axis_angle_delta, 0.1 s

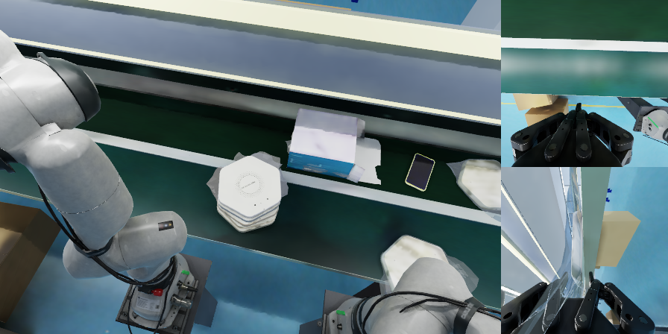R 100 -504 10, 80 60 3, 2 2 -100, 50. L 277 832 305, -17 -1 -99, 3 -100 1, 0. Camera -116 1 1003, 50 12 -86, 23 -97 0

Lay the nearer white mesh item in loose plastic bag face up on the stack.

right position: 0.7 -0.2 0.2; rotation: -0.39 0.59 -0.71 2.7; gripper: 4.6
left position: 0.0 0.0 0.0
